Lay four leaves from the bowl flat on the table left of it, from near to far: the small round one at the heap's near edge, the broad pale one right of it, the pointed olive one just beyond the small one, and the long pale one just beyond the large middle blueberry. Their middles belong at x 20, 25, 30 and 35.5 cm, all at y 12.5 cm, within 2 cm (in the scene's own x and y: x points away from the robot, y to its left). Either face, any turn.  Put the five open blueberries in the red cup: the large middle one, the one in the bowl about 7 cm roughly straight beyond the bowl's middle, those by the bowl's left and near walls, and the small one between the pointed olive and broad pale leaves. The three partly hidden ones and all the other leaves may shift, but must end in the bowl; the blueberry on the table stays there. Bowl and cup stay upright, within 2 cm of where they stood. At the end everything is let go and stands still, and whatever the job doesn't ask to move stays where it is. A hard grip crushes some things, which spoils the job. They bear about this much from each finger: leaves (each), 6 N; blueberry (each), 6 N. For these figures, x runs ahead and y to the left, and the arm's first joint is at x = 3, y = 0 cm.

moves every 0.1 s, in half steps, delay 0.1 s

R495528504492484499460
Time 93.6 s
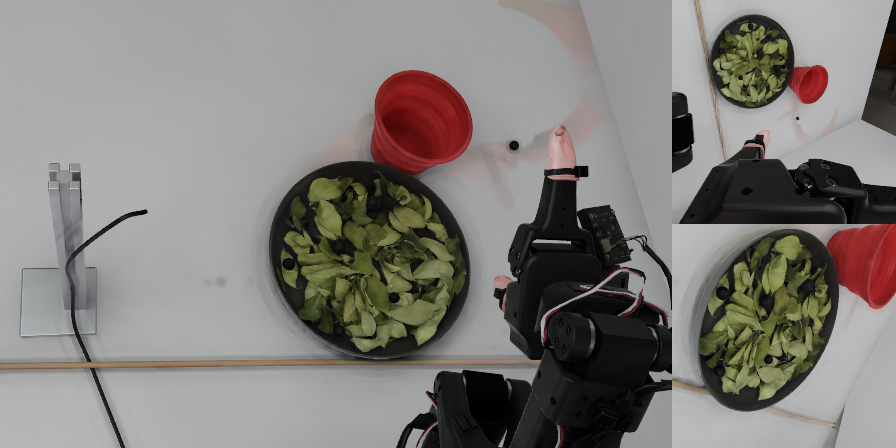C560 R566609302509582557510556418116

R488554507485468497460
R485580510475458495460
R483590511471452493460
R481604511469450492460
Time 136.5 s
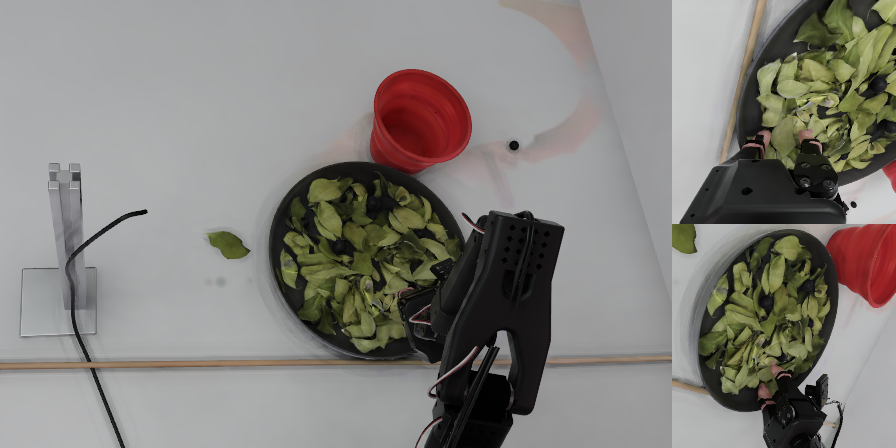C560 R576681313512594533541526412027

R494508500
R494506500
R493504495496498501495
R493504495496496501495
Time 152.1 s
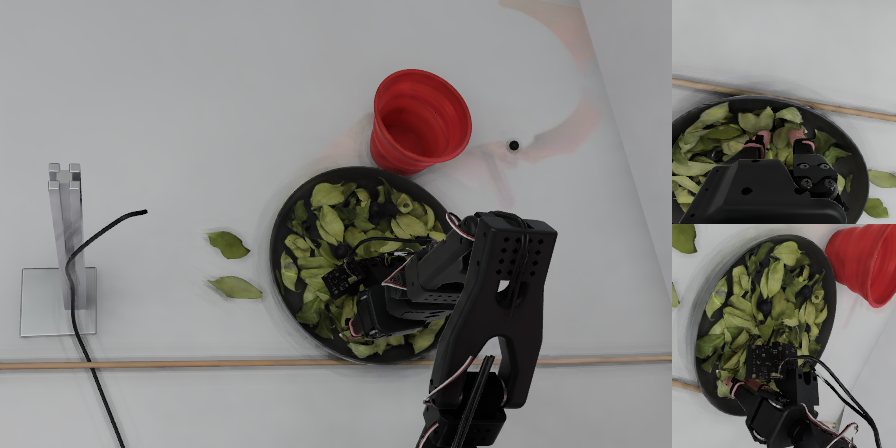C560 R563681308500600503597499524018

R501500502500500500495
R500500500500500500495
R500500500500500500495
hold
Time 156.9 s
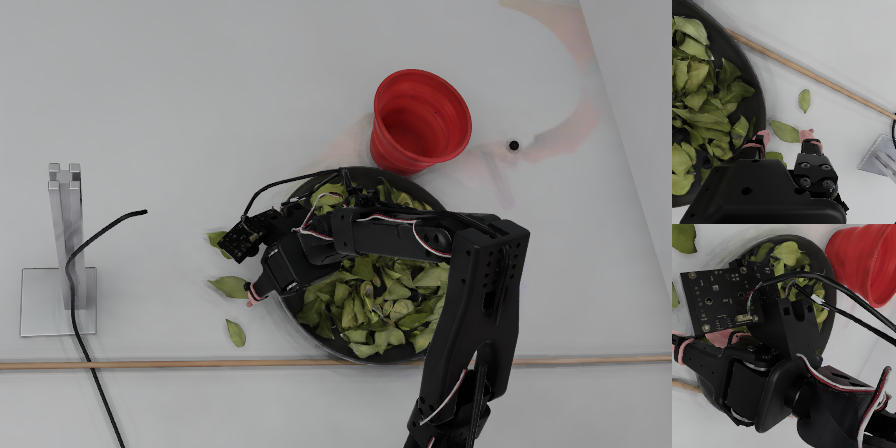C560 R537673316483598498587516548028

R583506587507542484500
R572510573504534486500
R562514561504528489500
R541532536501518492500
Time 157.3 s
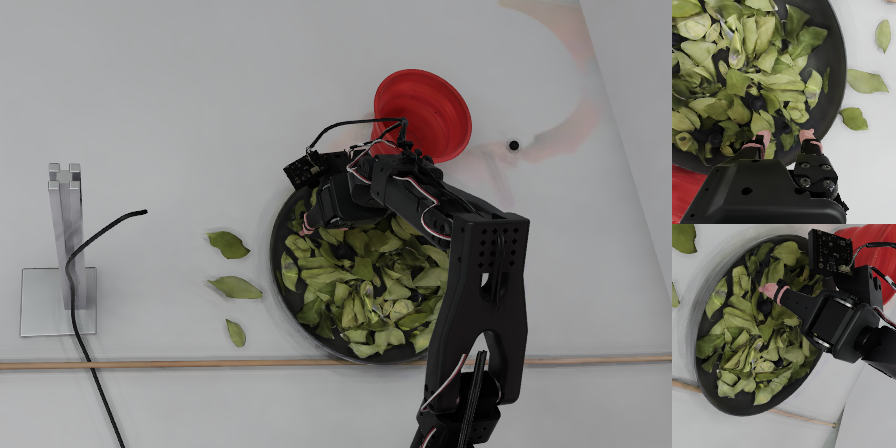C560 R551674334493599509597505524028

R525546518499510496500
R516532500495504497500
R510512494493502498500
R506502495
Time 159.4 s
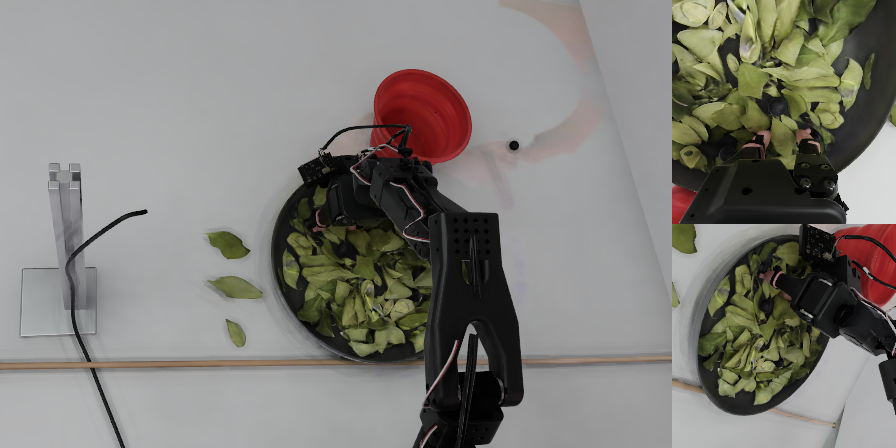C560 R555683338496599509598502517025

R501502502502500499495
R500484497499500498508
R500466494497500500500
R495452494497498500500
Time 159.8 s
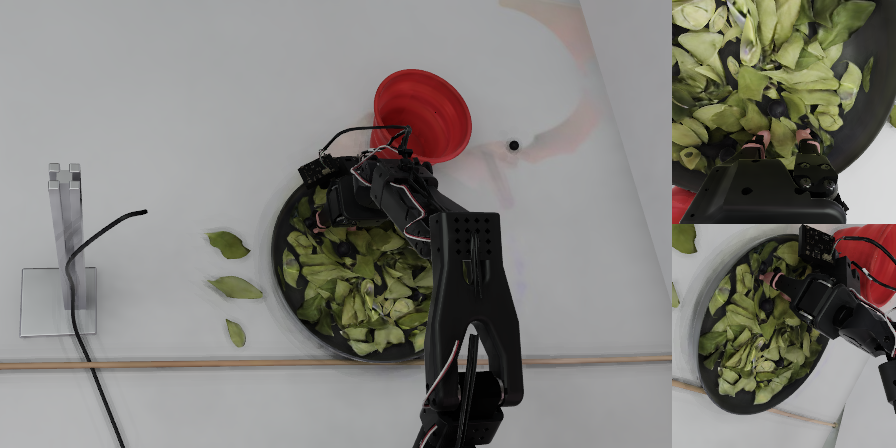C560 R556683337496600508598502517024

R486440502501496502500
R487460500
R490482501
R495494497
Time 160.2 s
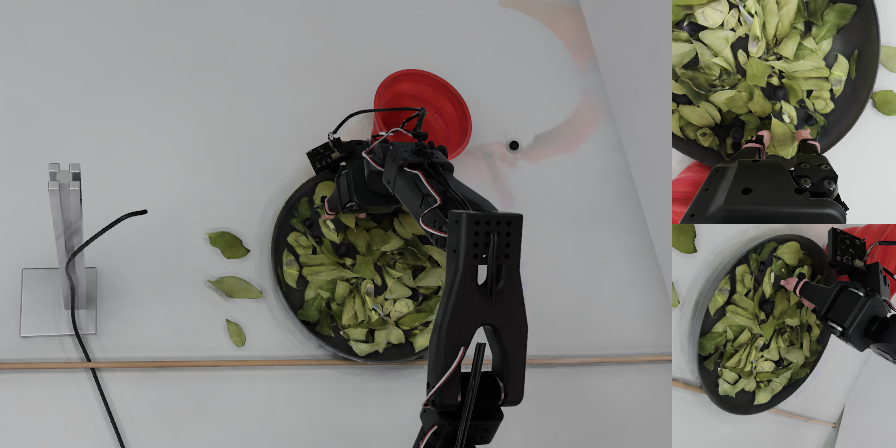C560 R556675338496599510599502517024

R495496497
R494494500
R494494500
R496496498
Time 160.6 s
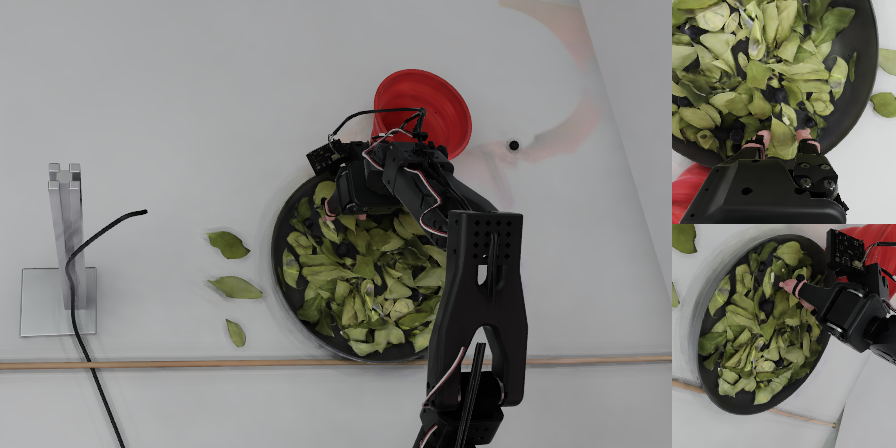C560 R556675338496600509599502517024

hold
hold
hold
hold
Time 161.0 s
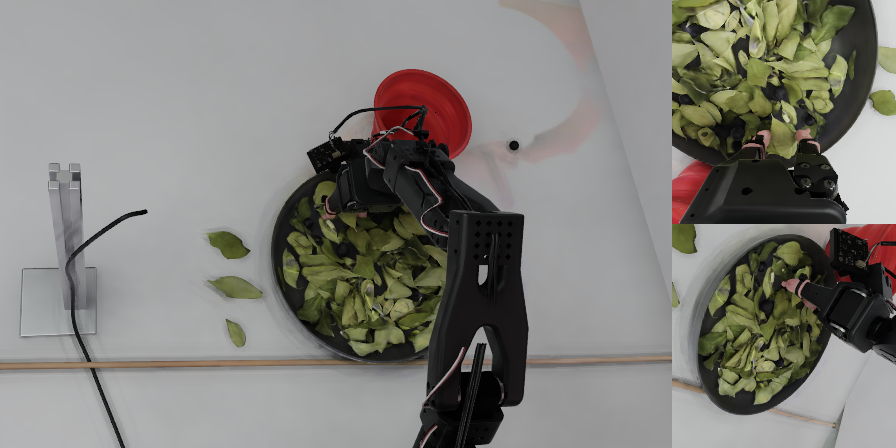C560 R556674338496599510599502517024

R472492508515464503500
R449482517529430504500
R429482521538416505500
R426484521541416502500
R423492518543416501500
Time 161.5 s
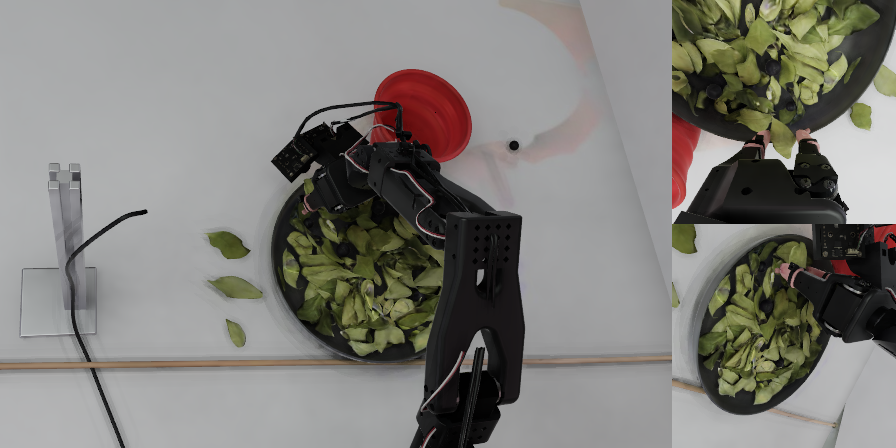C560 R547672341488597523579495561024

R420498517544418497500
R419504513546420495500
R421506512548422491500
R438530510539446493500
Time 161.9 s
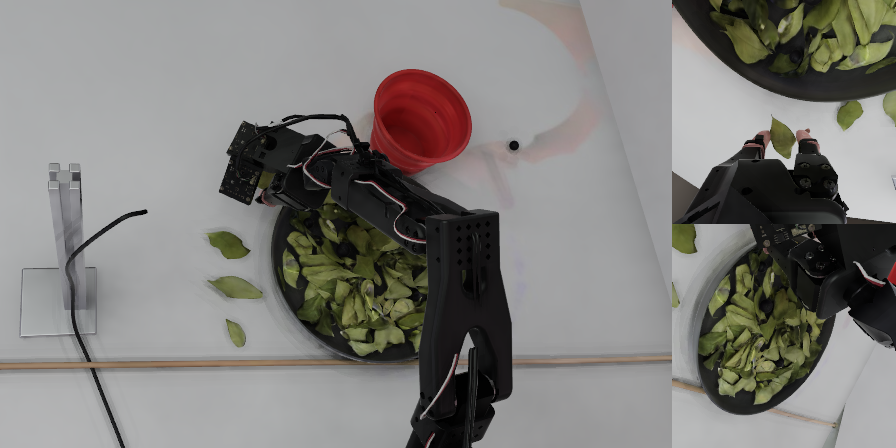C560 R533671344473587540531469590024

R457560508527468495500
R487564500510486494500
R504548499502500496500
R507524502
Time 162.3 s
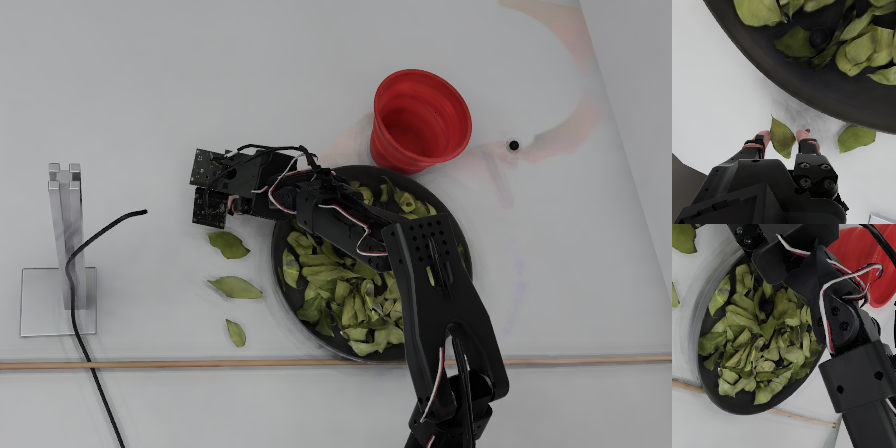C560 R526681345467582546511455588024

R501508502
R500502503503500500514
R501500504503500500507
hold
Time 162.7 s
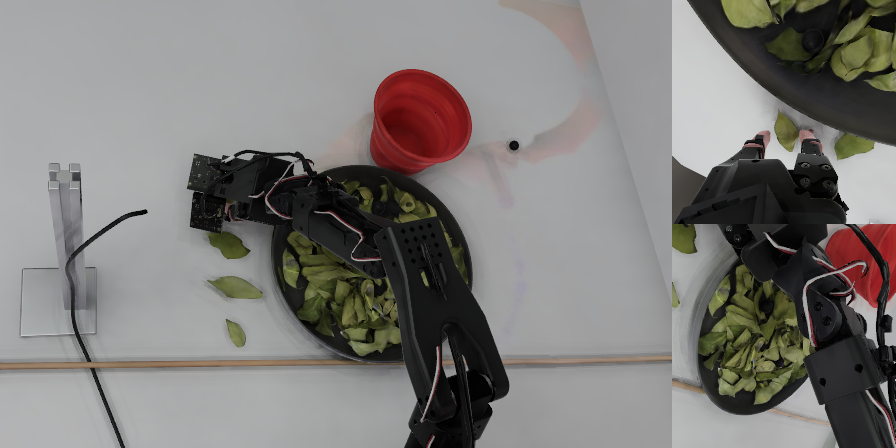C560 R526682346466582547511454588030

hold
hold
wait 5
R496470495495502504500
R491438492492504506500
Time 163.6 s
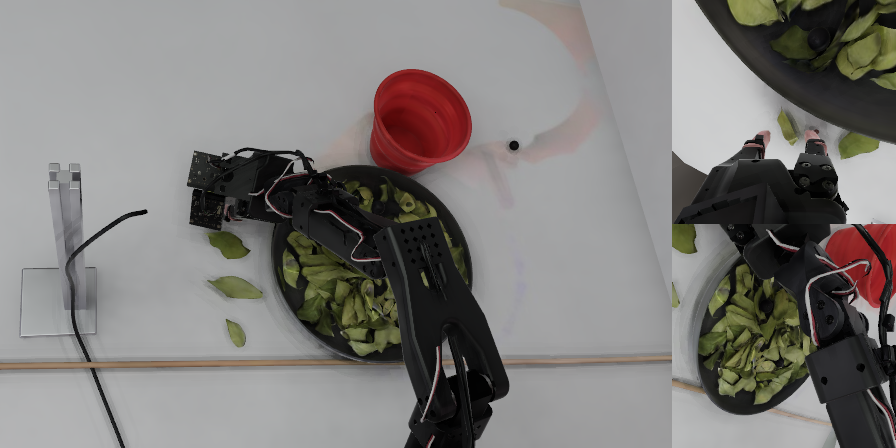C560 R526682345467582546511455588032

R515438496479536515500
R538448502470568523500
R552476490460578521495
R549486490461582519495
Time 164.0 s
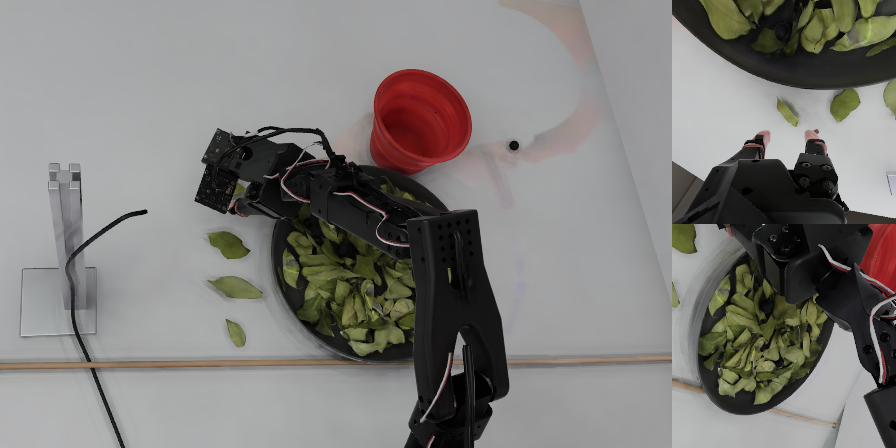C560 R529674342469586540542475587031

R551492489462584517495
R549494487465584514495
R549494490466584513495
R551494489469586510500
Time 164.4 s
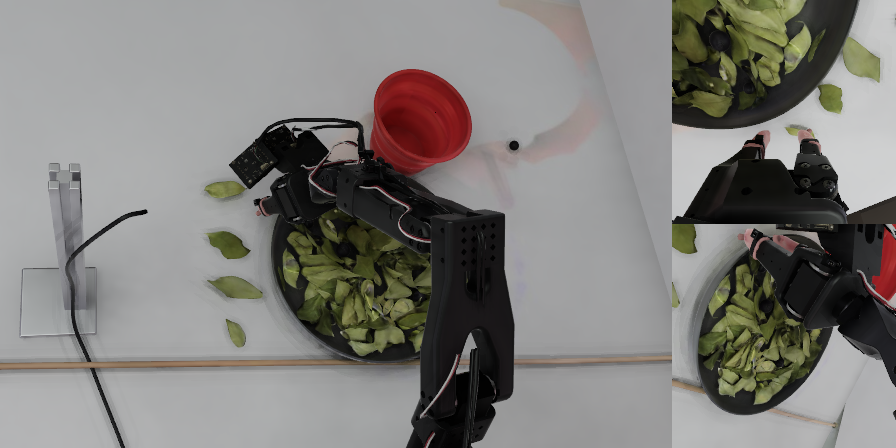C560 R537674339478593530582501557026

R549494487471586509500
R548494486471588506500
R548492488474588503500
R548494488474588501500
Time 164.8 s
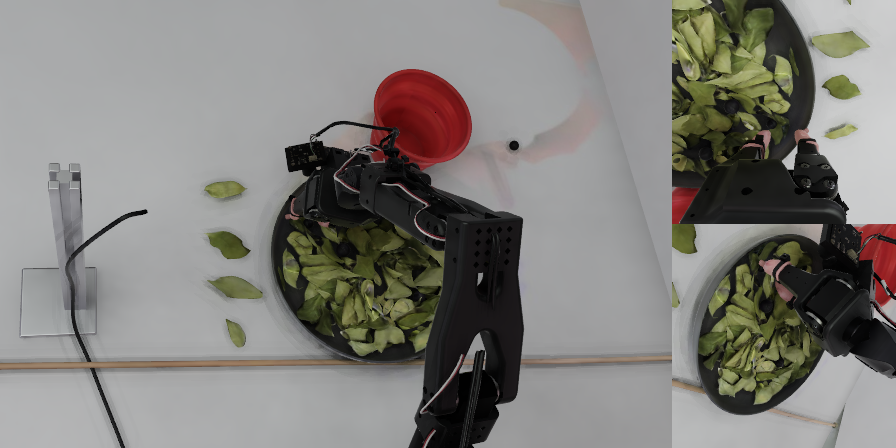C560 R545674336487598518599514496023

R548498488476590499500
R546502493479590497500
R537522495486570496500
R530538501493552495500
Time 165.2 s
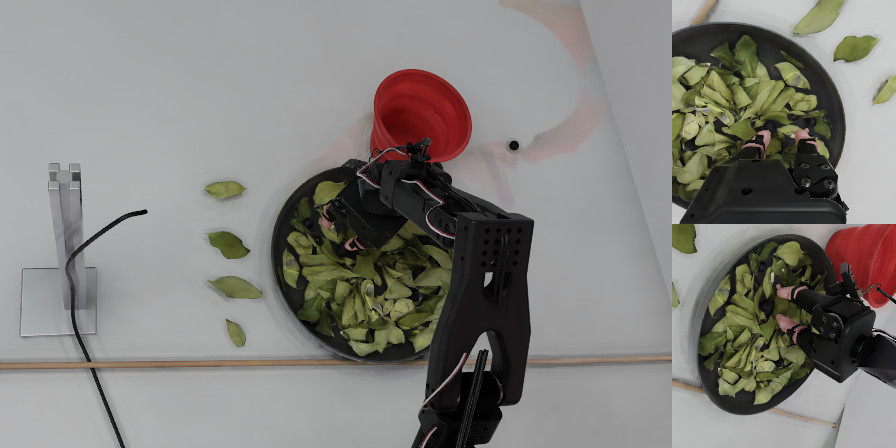C560 R555675332496600503572505431023

R517526501497528497500
R509504508502510499500
R503494513506504500500
R503494510506504500500
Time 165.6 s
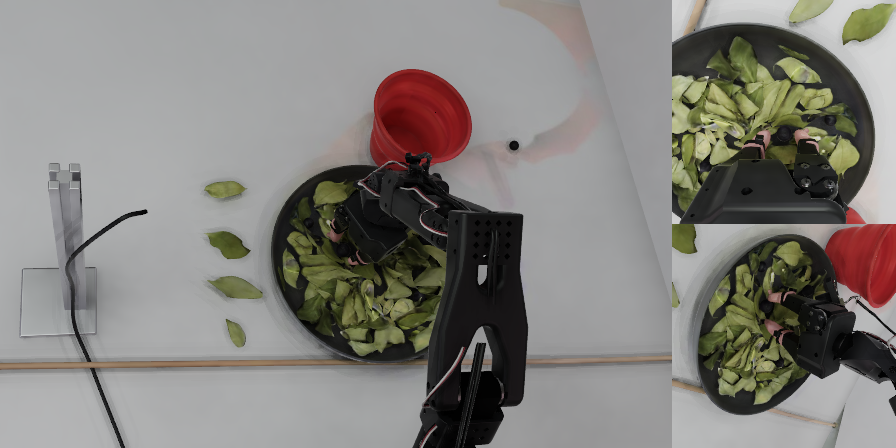C560 R557680330497600498560500420023

R504496507
R504496507
R504496507
R502496506
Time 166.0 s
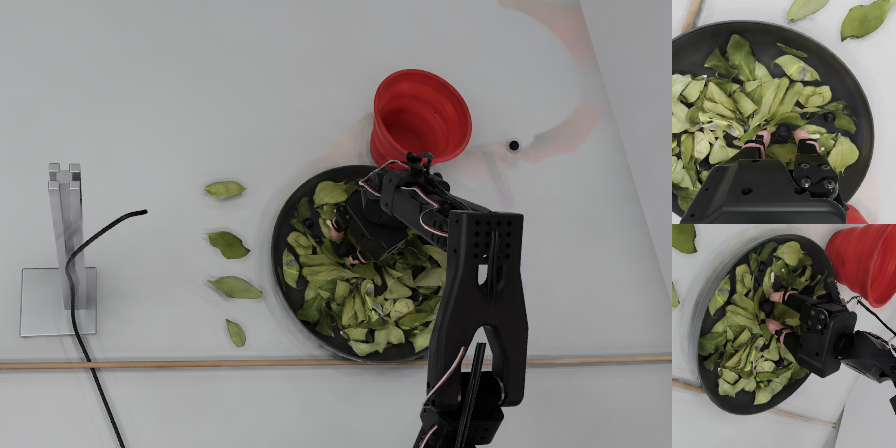C560 R558680331498600499559501420023

R501498504
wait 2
R501512502
R501524504
R503522503
R500512500
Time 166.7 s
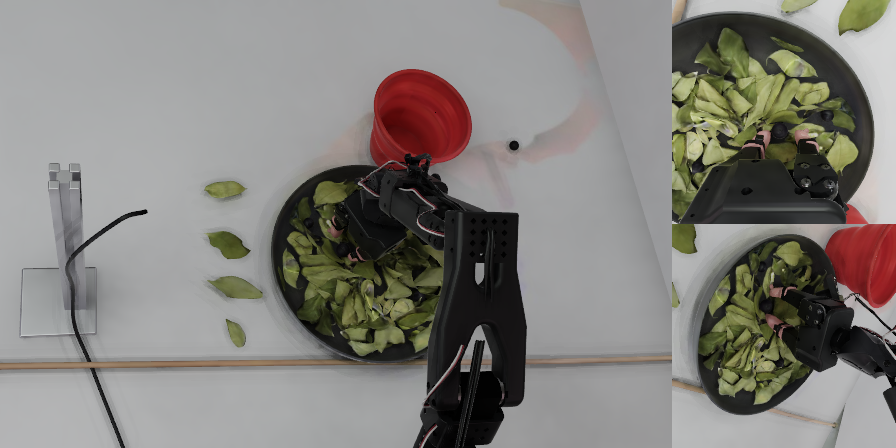C560 R558682332498600501559502419023

R500502500500500500495
R500502497499500498495
R500502497497500500495
R500502497497500500495
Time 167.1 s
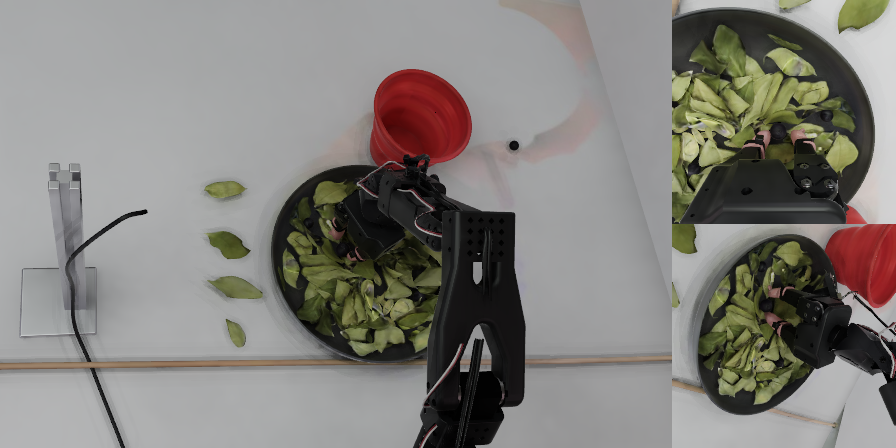C560 R558683333498600502559503419019

R502504496497500500495
R500502497499500498495
R500502497499500498495
hold
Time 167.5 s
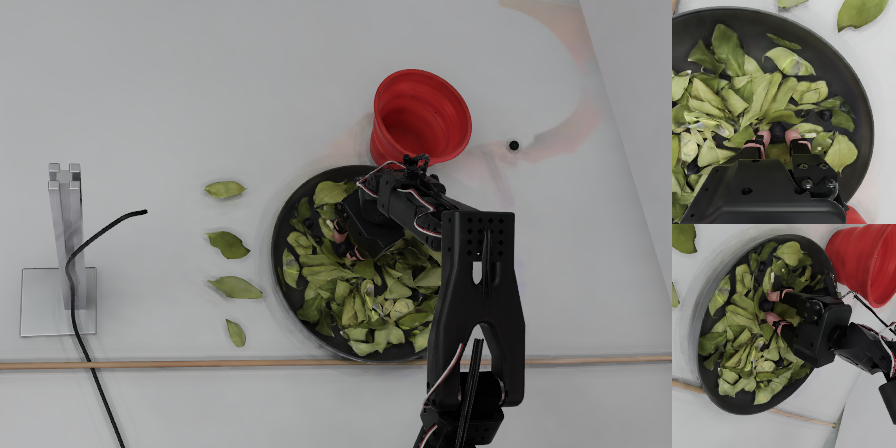C560 R558683333498600502559503419014

hold
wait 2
R500484497497500500500
R502468493
R500454497
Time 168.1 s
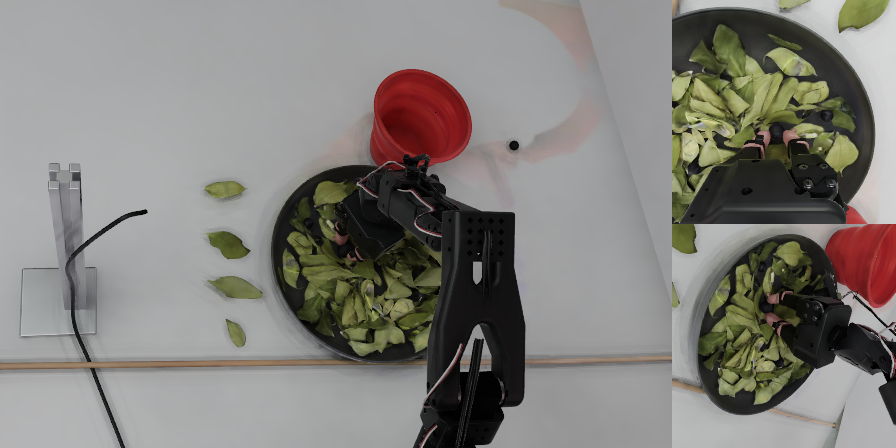C560 R558682332498600501559502419012

R501446502
R500462506
R500484503
R500494500
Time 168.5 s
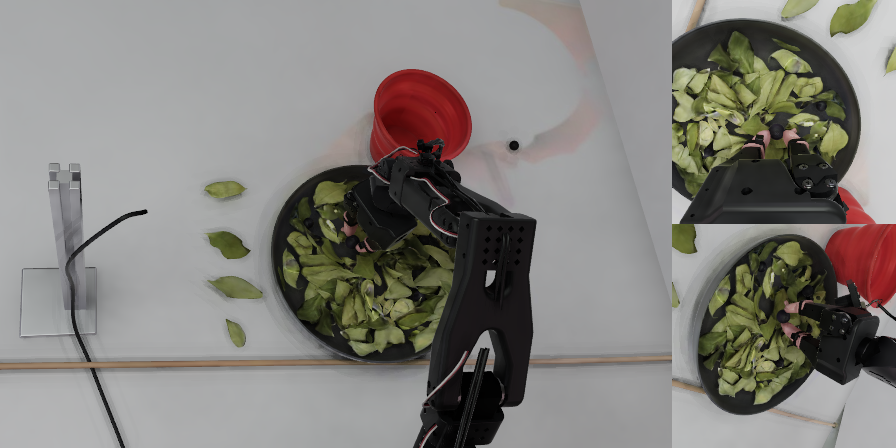C560 R558675332498600501559502419012

R500494500
R498494501
R498496501
R500496500
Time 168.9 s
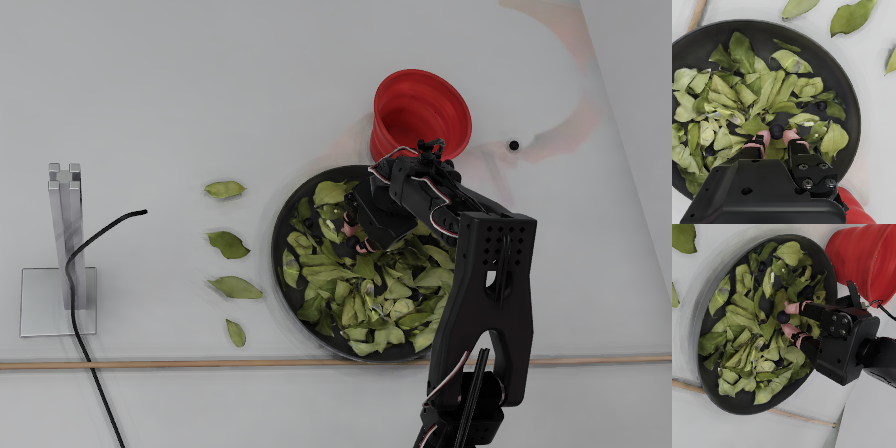C560 R558675332498600501559502419012

hold
hold
hold
hold
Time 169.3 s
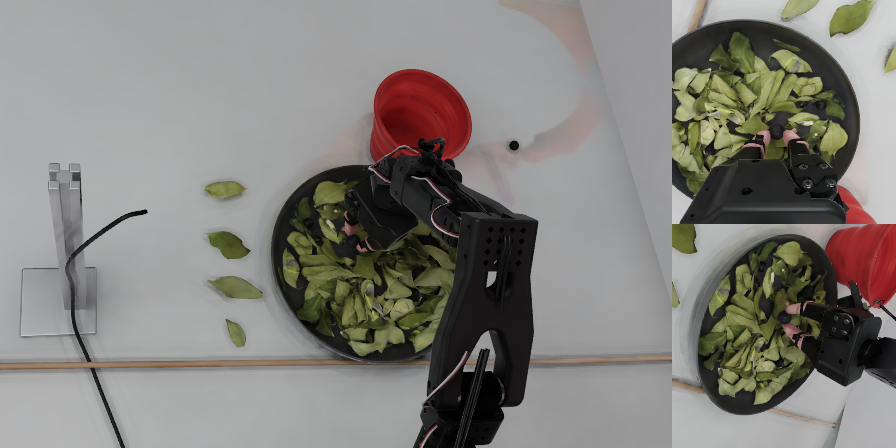C560 R558674332498600501559502419012

R508476519514484498500
R518450540529466497500
R531420571548450488500
R542404587560440478500
R551430601559440468500
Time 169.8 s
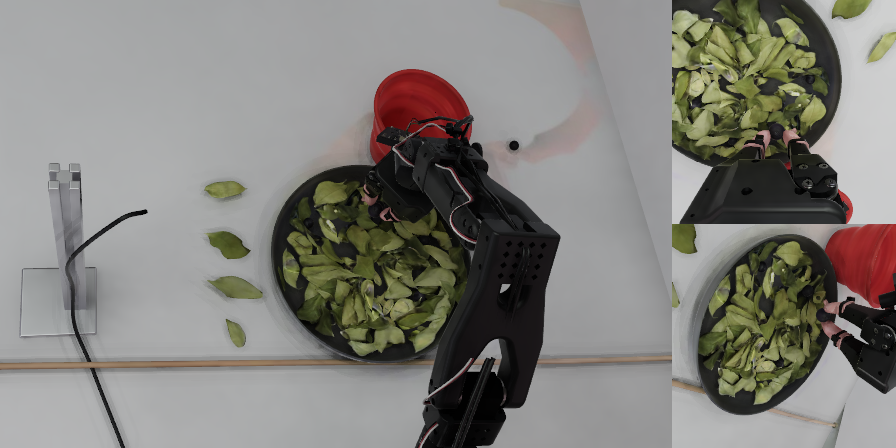C560 R562663340500598520579512440012

R558464606553444461500
R552506592543458464500
R543538573532470470500
R526564546520484483500
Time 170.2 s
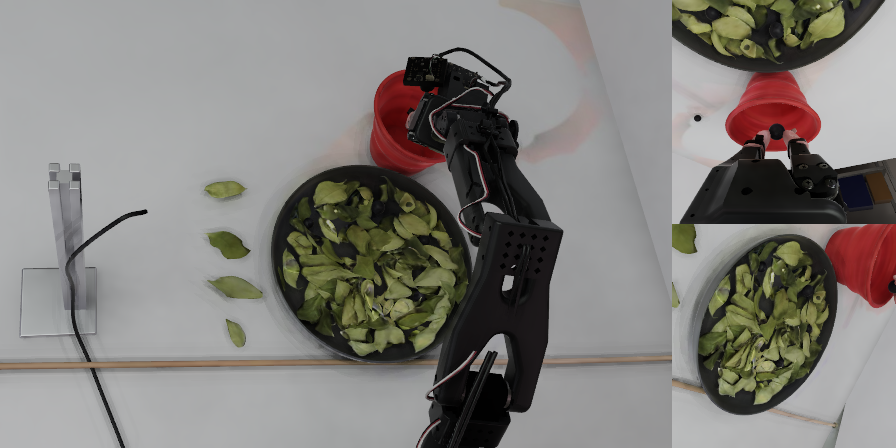C560 R571657358508585552596507474012

R515576527516494494500
R506560510509498498500
R504538505
R501514504
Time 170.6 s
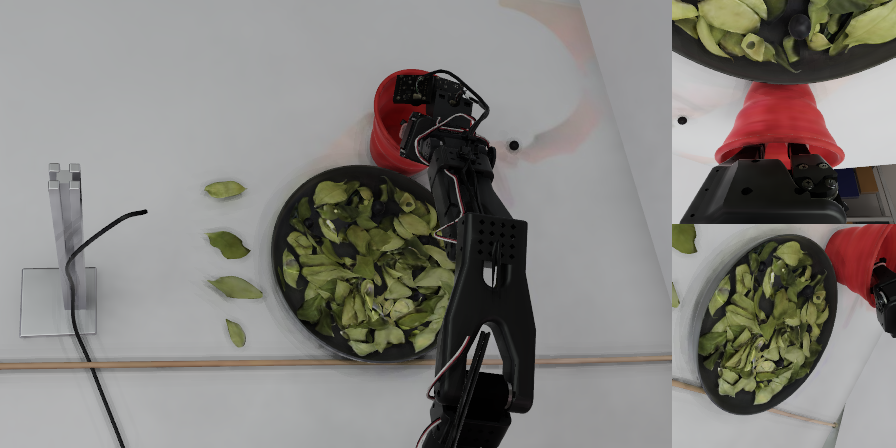C560 R575669364510579560598502481012

R500506500
R500502500502500499509
R503502500502500499509
R502502499500498500507
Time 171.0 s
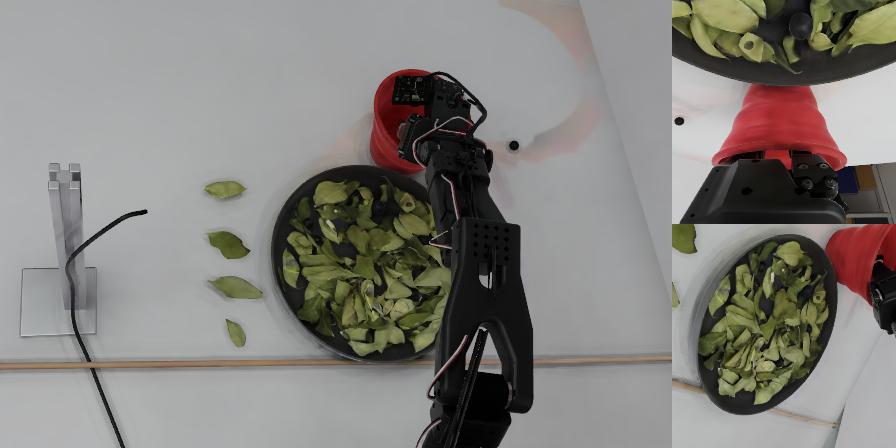C560 R575671365510578562598503482016

hold
hold
hold
hold
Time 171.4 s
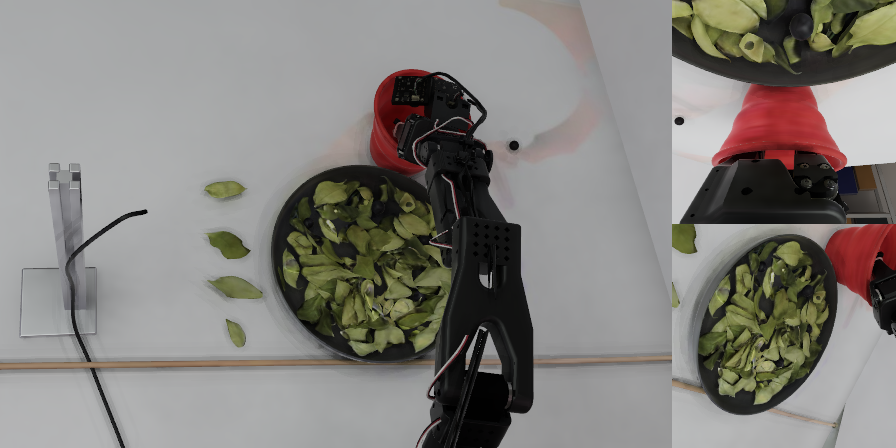C560 R575671365510578562598502482020

hold
hold
hold
hold
R498478494496500501500
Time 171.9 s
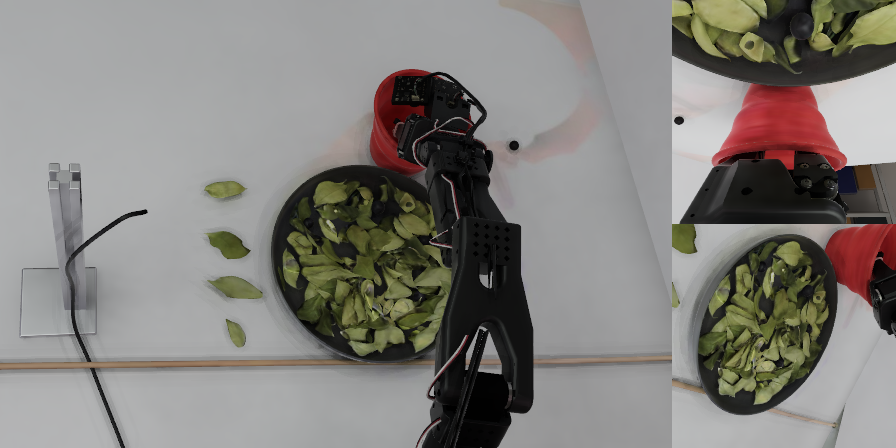C560 R575671365510578562598502482020

R497452490493502501500
R486432486491520518500
R473424481491540533500
R475450477491558545500
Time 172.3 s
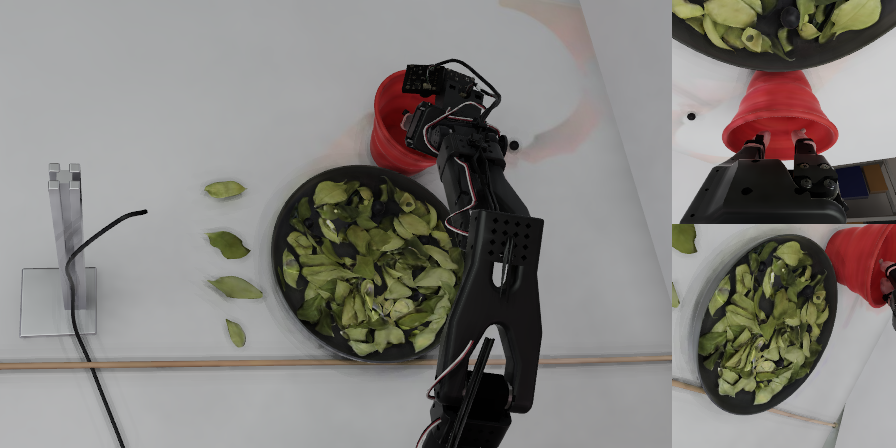C560 R574662362510582557596508472020

R482472479494570549500
R485492479493576550500
R486498478493576548500
R483500480493576545500
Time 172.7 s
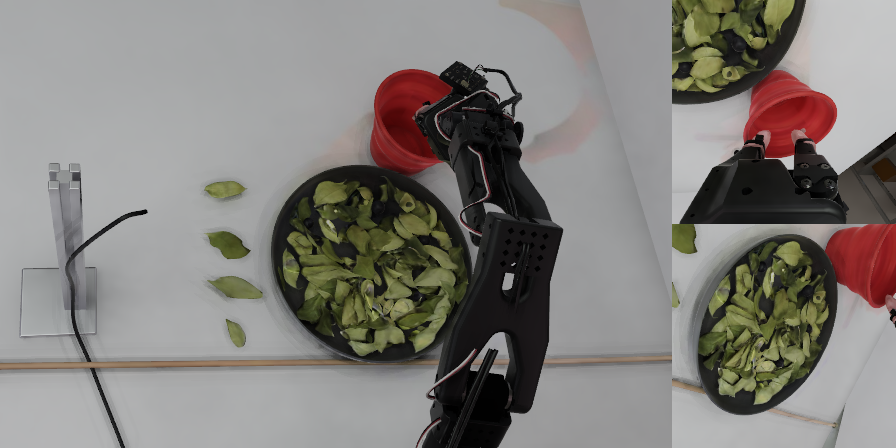C560 R574658358510587549565531431020

R482502479493578545500
R480502480494578542500
R480500480492578541500
R480502480492580541500
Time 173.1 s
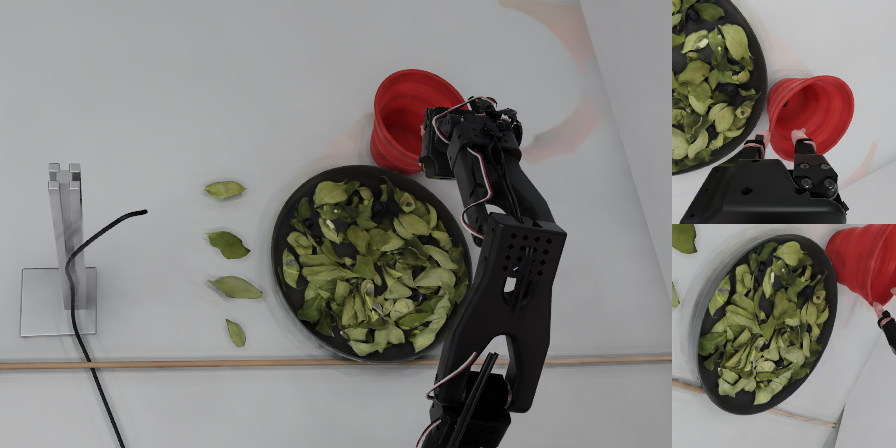C560 R574658353509591540494540409020

R480502480493582538500
R480502480491582536500
R480502480491582533500
R482508481492582531500
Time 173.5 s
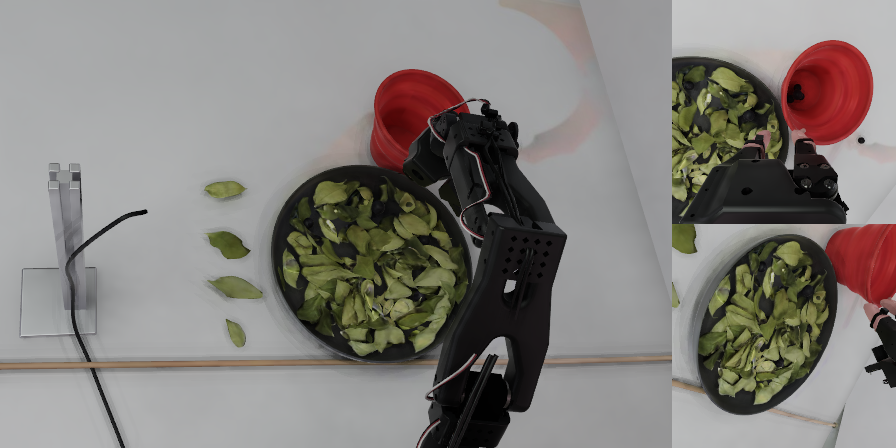C560 R572659349507595531431527433020

R481514484490582529500
R483522486491584526500
R484528487492584525500
R484546490491586523500
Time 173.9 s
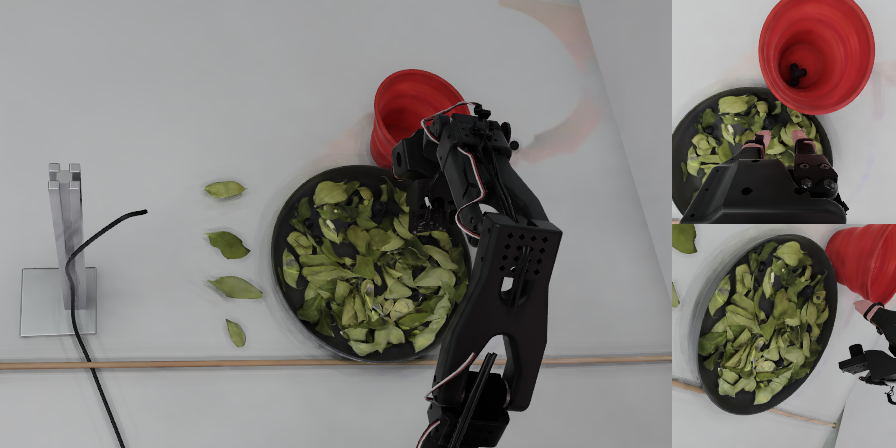C560 R571662346505597524402510481020

R485560494492586522500
R486568499494558515500
R486570502498532510500
R487542503500514506500
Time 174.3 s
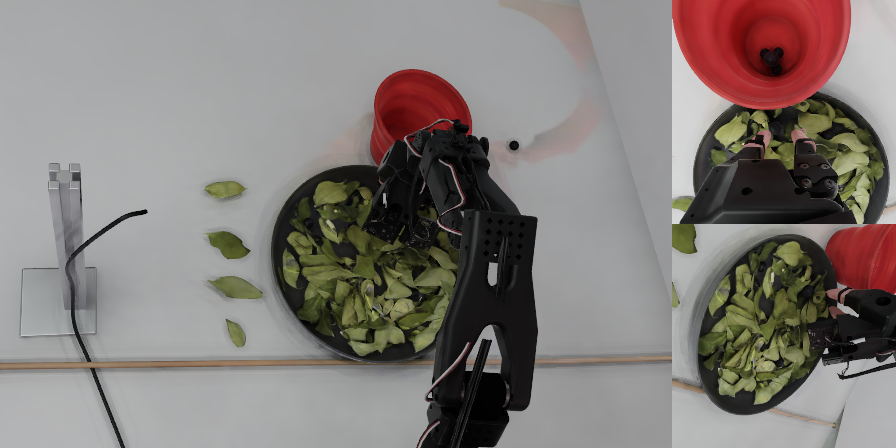C560 R571672344505598518408497538020

R487514500
R488498505
R487498503
R487498503
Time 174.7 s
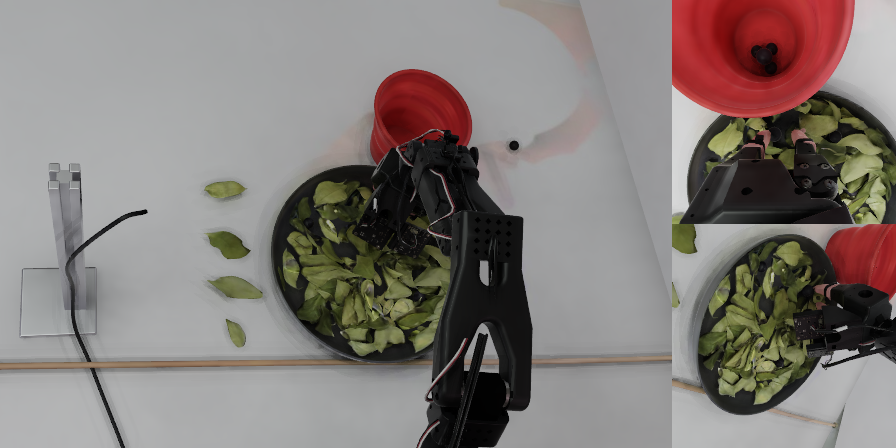C560 R571678344505598517411496545020

R488498502
R490498503
R493500501
hold
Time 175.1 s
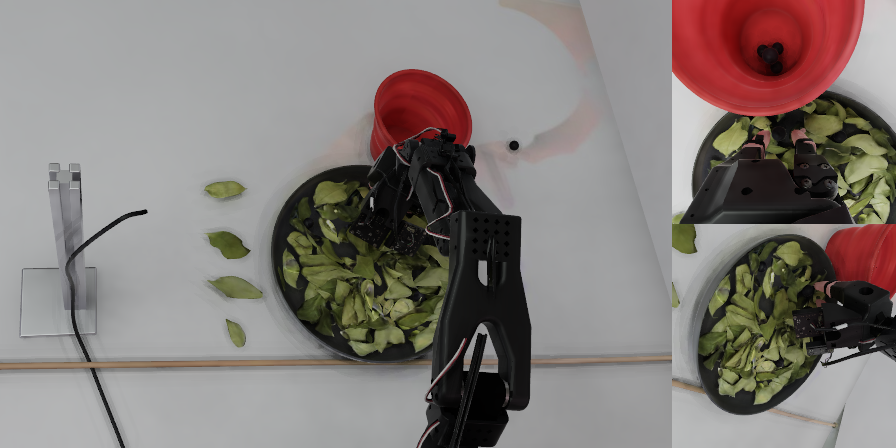C560 R570678345504598518410495544020

hold
hold
R499516498
R500532497
R500526494
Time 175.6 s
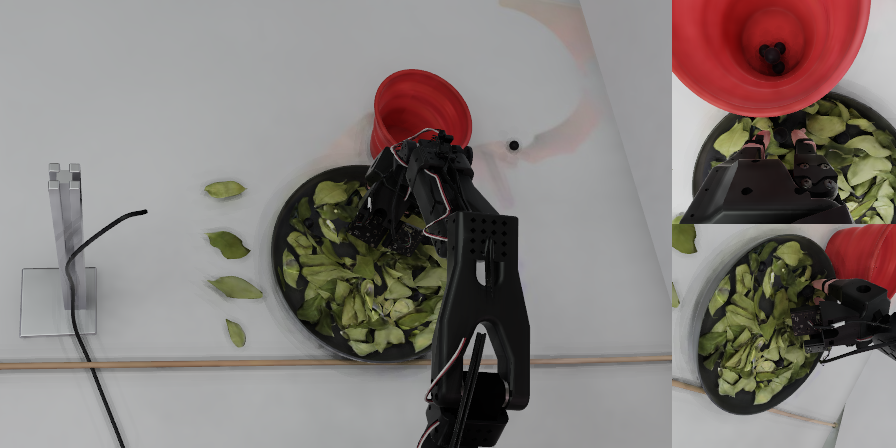C560 R569679345503598518410495544020

R502512493497500500500
R502504496497500500495
R500504497498500501495
R500502500500500500495
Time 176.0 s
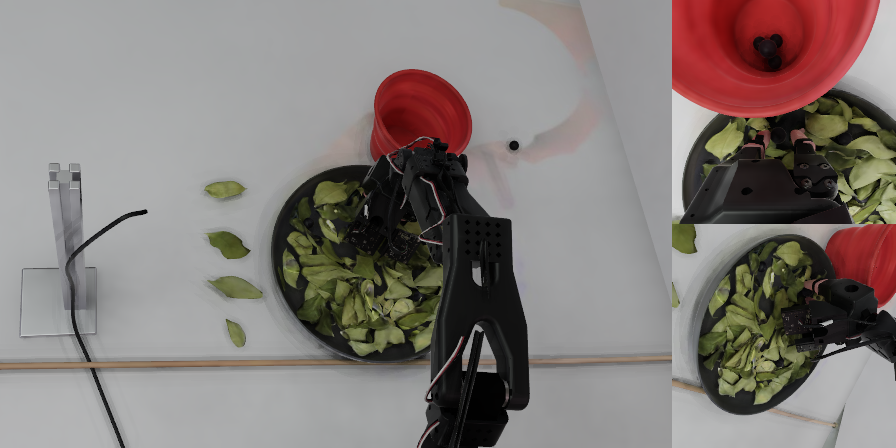C560 R570681344503599517410496544018

R500504497500500500495
R500504497500500500495
R500502497498500501495
hold
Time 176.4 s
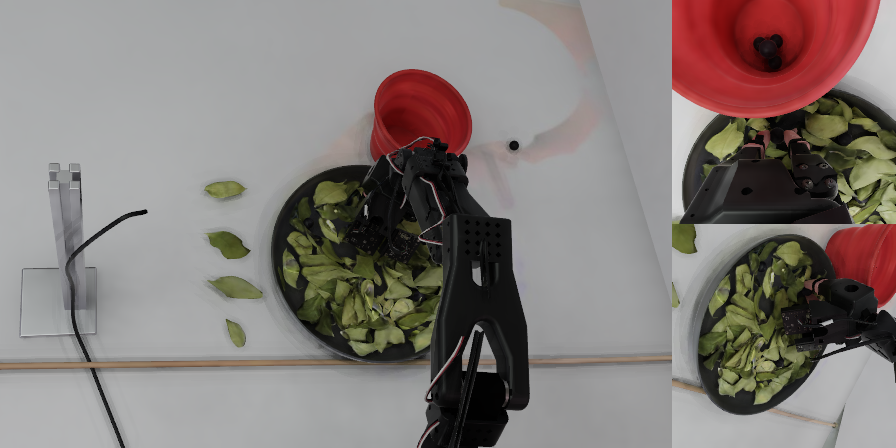C560 R570681344503598517410496544013

hold
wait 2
R500486503500500500500
R500472506503500500500
R507460502502502499500
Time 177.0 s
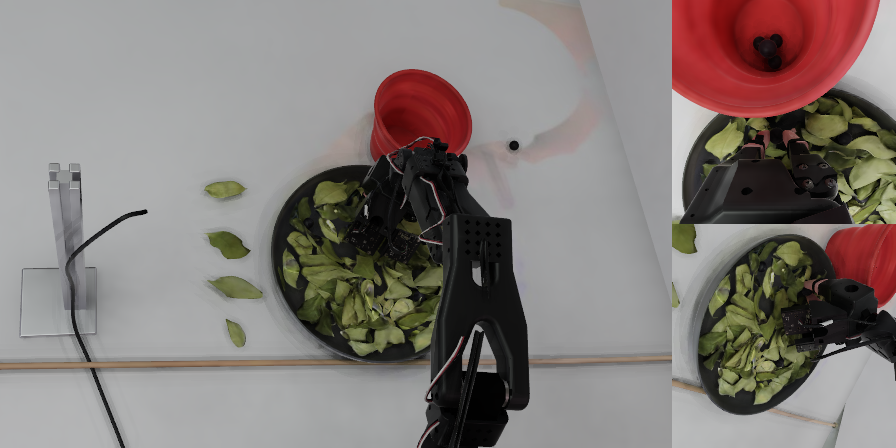C560 R570681344503599517410496544012

R514448501500506497500
R514466504
R510484502
R507494499
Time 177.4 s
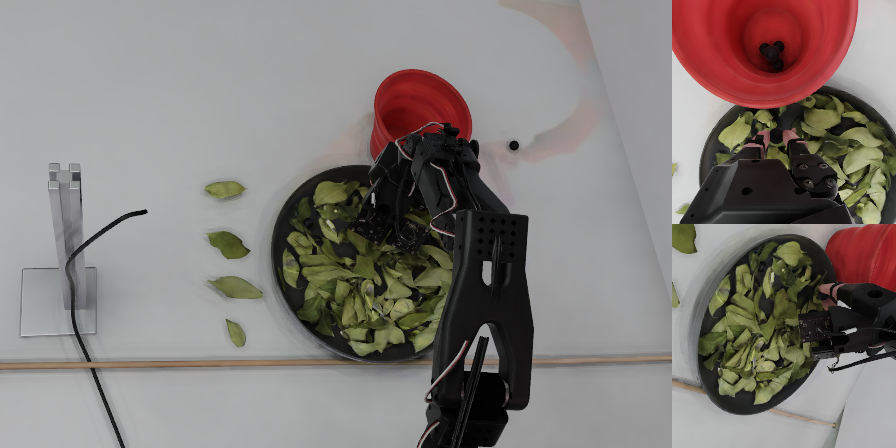C560 R569675344503599517410496544012

R506494500
R506494500
R504494502
R504496502
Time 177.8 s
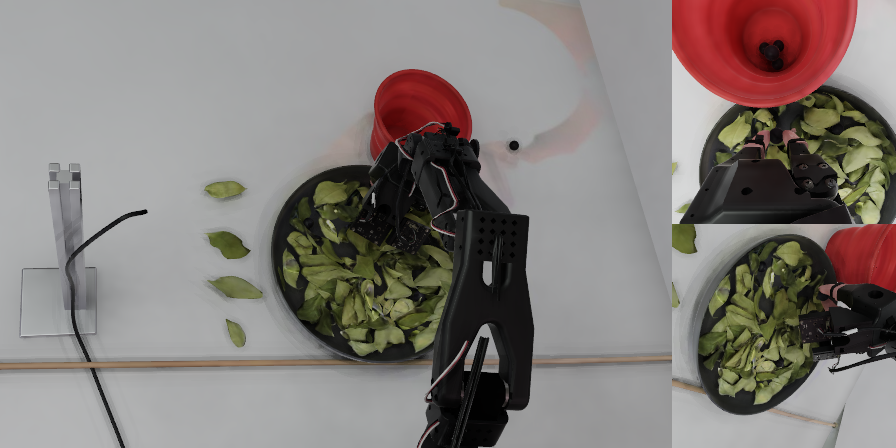C560 R569675344503599516410496544012

hold
hold
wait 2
R501474504505464493500
R500448506507428486500
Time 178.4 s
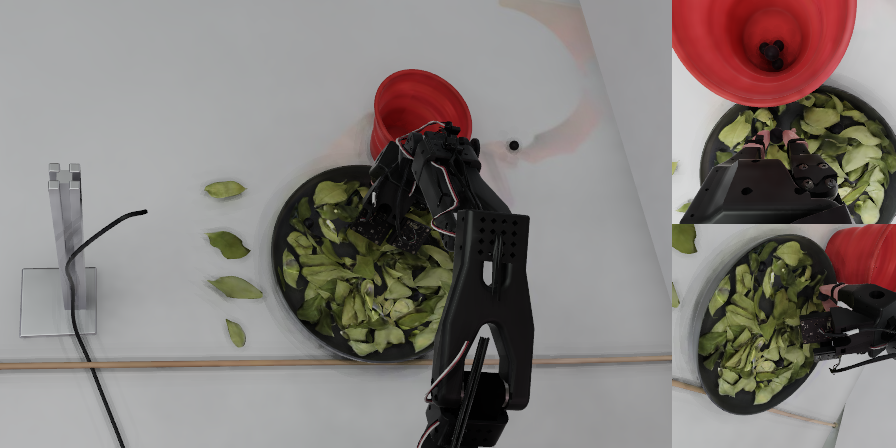C560 R569674344503599516410496544012

R502442512510414481500
R503448516512410480500
R506460516512412477500
R507468518512414474500
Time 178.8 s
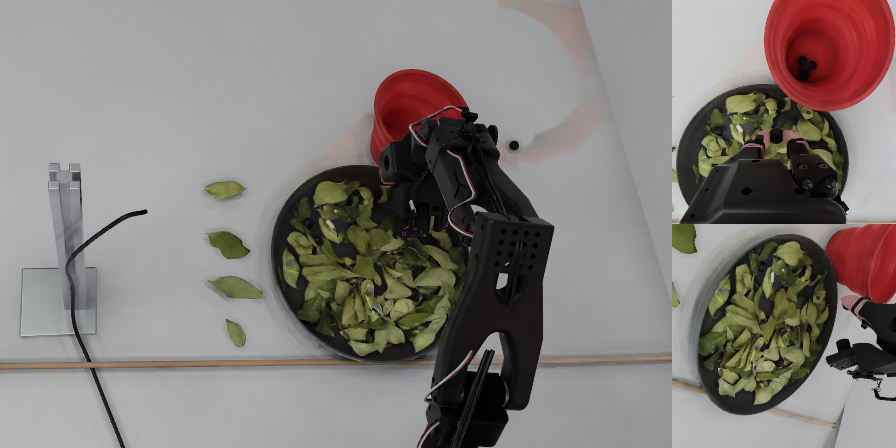C560 R569664345504598522403508478012

R508478519511414473500
R508482522511414470500
R509488524510414468500
R511492525510416465500
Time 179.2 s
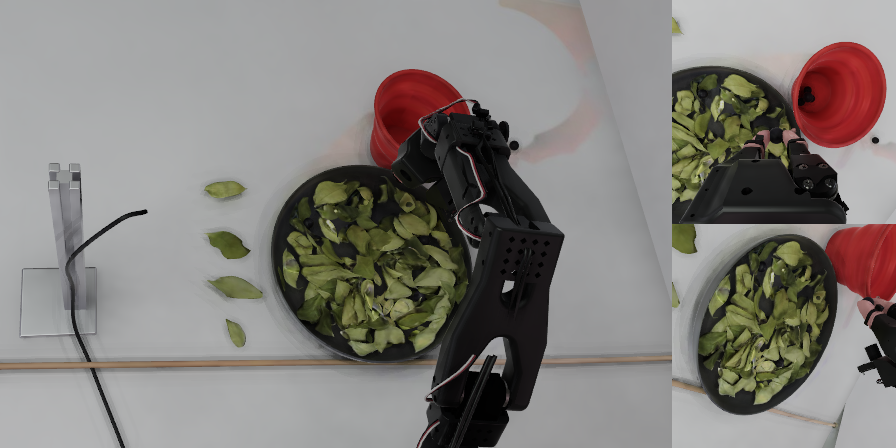C560 R570660348505595530440527425012

R512494527512416464500
R511492525510418463500
R512494524508420459500
R511496525509418458500
